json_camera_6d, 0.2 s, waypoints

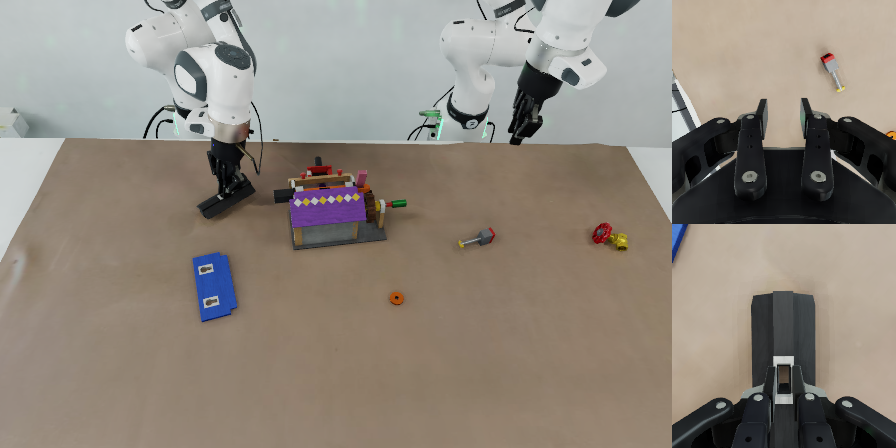R -269 -79 1059, -22 72 66, -66 -61 44, 16. L 372 -187 906, -3 60 80, -16 79 -60, 33. Camera 853, 3 -60 -80
{"right": {"position": [-0.269, -0.079, 1.059], "rotation": [-0.720, 0.339, -0.606, -0.658, -0.611, 0.441], "gripper": 0.016}, "left": {"position": [0.372, -0.187, 0.906], "rotation": [0.986, 0.147, -0.072, -0.161, 0.787, -0.596], "gripper": 0.033}}

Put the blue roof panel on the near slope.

{"right": {"position": [-0.271, -0.078, 1.062], "rotation": [-0.719, 0.339, -0.607, -0.659, -0.611, 0.440], "gripper": 0.000}, "left": {"position": [0.372, -0.187, 0.906], "rotation": [0.987, 0.146, -0.072, -0.160, 0.787, -0.596], "gripper": 0.033}}
